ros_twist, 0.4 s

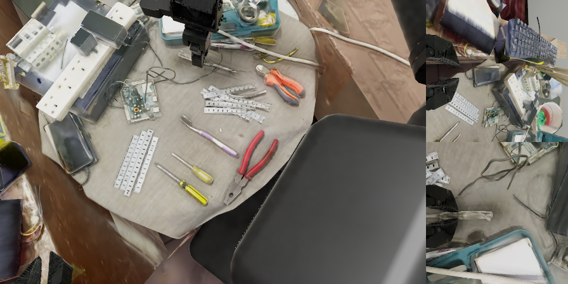R 423 -264 39, 0 0 -100, 30 -95 0, 12. L 347 279 242, 67 -38 -64, -50 -87 0, 22. Camera 172 29 779, 12 -16 -98, -81 -59 0

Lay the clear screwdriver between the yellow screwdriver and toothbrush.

right_twist: {linear: {x: -0.067, y: 0.077, z: 0.046}, angular: {x: -0.01, y: 0.00, z: 1.10}}
right_gripper: {position: 0.000}
left_twist: {linear: {x: 0.000, y: 0.000, z: 0.000}, angular: {x: 0.00, y: 0.00, z: 0.00}}
left_gripper: {position: 0.022}
